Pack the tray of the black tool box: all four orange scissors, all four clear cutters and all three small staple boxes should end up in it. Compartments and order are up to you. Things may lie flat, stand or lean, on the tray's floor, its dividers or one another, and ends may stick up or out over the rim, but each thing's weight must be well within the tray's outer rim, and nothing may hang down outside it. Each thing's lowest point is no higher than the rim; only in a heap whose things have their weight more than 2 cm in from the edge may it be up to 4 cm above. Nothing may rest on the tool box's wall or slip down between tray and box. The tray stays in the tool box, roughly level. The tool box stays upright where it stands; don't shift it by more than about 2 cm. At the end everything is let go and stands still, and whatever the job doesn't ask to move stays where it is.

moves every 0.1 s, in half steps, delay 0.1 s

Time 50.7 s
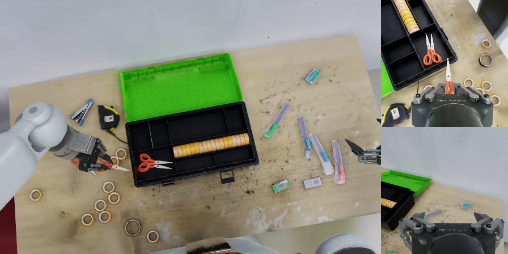C574 R610773327455557569584502554102e611743194 L446800305535593490474499404017e376699242

L567498513500474500490
L565498510500480498490
L562498508500482498490
L565502514500476500490e515534519
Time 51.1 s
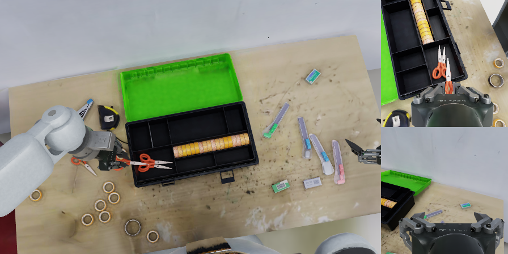C574 R610773327455557569584502554102e611743194 L457800307537593495488499401017e377701244

L573500512500478498490e519540521
L554520507500486498490
L530534505502494500490
L516538501500494500490
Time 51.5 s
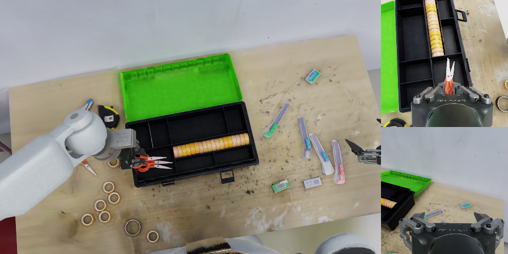C574 R610773327455557569584502554102e611743194 L470801311537593501504500400017e380708248

L512530502
L508520501498496500490
L504518503
L500518502
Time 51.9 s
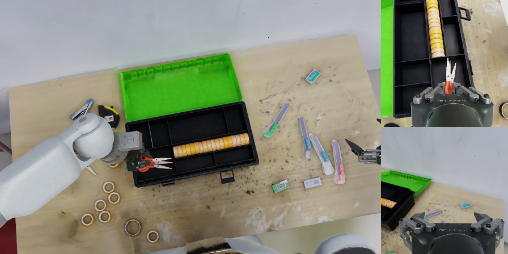C574 R610773327455557569584502554102e611743194 L473808311537593502507499400017e382712250

L500516500
L498514500
L500512500e501492508
L500512502e501492508
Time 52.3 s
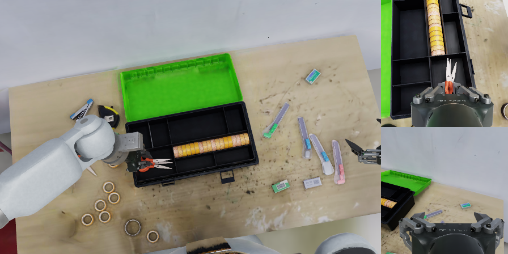C574 R610773327455557569584502554102e611743194 L473811311537593502507499400017e383713250

L499510504
L499508504
L500504502
hold
